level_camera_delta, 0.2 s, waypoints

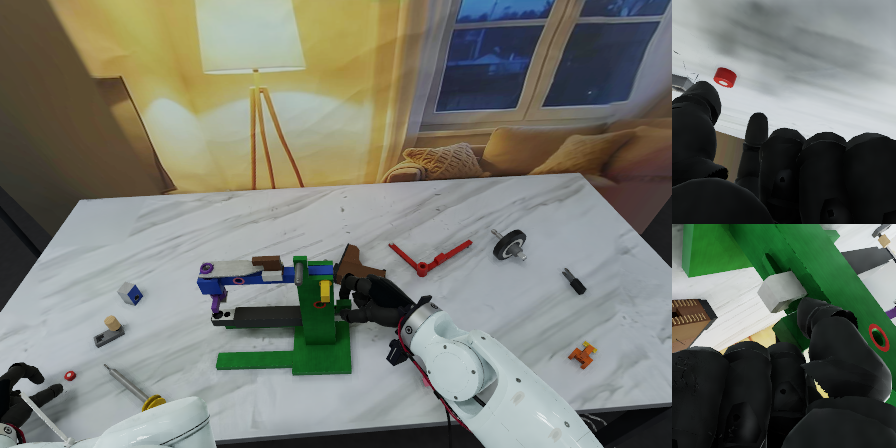R 1 577 378, -96 27 3, -3 0 -100, 11, tips 22 -134 197, 28 -139 193, -1 -111 118, 8 -116 107, 22 -114 97. L -543 670 270, 30 64 70, -94 5 35, 32, tips -16 135 199, -6 166 192, -10 125 107, -2 127 93, 8 125 80. Camera 704, -1 70 72, 100 2 0

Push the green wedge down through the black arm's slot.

R500505501499500499489t499500501i500500500 L500500500500500500499t500500500i500500500
